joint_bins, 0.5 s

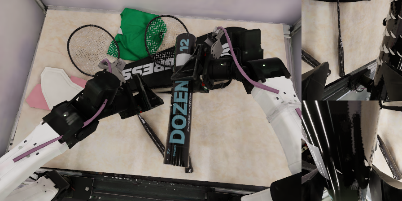R joints 14 107 91 -43 -51 38, 366 -63 222, 12 84 -53, -9 -52 -85, 63. L joints -35 80 61 -21 12 -62, 289 28 205, 49 -60 -63, 15 -65 74, 86. Camera 149 3 776, 25 3 -97, 10 -99 -1

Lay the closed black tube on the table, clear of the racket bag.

106 108 108 98 162 114 66 96 142 143 93 71 102 255
